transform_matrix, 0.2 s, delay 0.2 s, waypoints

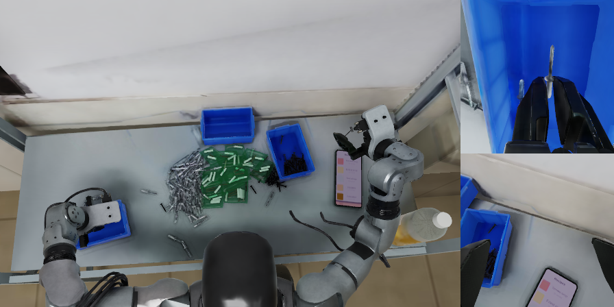R 374 -268 197, 71 32 -63, 39 -92 -3, 82. L 185 353 29, 3 -15 -99, -97 -25 1, 7. Camera 51 25 989, 32 -1 -95, -2 -100 0
right matrix: 0.588 0.395 0.706 0.374 0.231 -0.918 0.321 -0.268 0.775 -0.026 -0.632 0.197; gripper: 0.082
left matrix: 0.245 -0.969 0.033 0.185 -0.957 -0.247 -0.154 0.353 0.157 0.006 -0.988 0.029; gripper: 0.007

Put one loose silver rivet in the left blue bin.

left matrix: 0.250 -0.968 0.020 0.182 -0.958 -0.251 -0.138 0.356 0.138 0.015 -0.990 0.030; gripper: 0.023
